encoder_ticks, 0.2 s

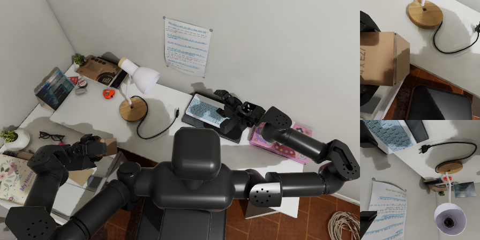R joints -125 -87 122 -147 -8 11 20, 401 -106 217, 61 71 -35, 27 23 93, 101. L joints 126 26 103 -140 27 -18 -42, 186 432 98, 42 -24 -87, -91 -13 -40, 81. Camera -164 47 1064, 47 1 -88, 3 -100 1
623,1062,3441,377,1958,2176,2272,101,3487,2347,3218,457,2352,1839,1567,81

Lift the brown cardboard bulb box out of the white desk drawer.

623,1062,3441,377,1958,2176,2272,102,3380,2358,3129,430,2350,1777,1636,76
